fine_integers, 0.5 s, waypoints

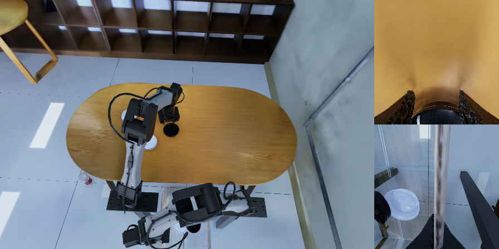R -117 107 -71, 0 -10 -100, -1 100 -10, 3. L 409 116 23, 9 8 -99, 28 -96 -5, 49. Camera -195 15 956, 54 0 -84, 4 -100 2
-11709,10735,-7051,-207,31352,-1533,292,40904,11611,2282,-30419,-4239,-1489,4870

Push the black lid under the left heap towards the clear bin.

-11719,10748,-7050,-233,31363,-1503,0,33770,8098,3441,-31077,-4563,-1278,4800
